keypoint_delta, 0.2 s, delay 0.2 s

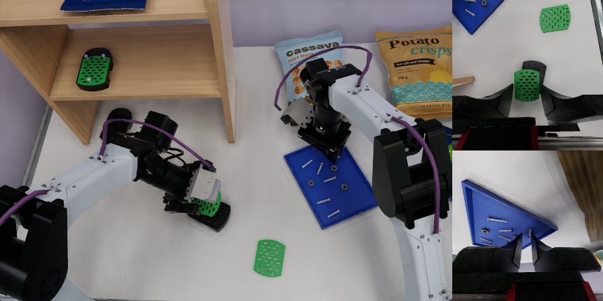R 193 837 413, 1 100 -4, 59 3 80, 20. L -117 793 294, 67 73 -14, -29 9 -95, 60. Camera 852, -7 88 46, 100 8 0

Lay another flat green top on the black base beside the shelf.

R500500500497500496503500504 L518508503497491503486503420
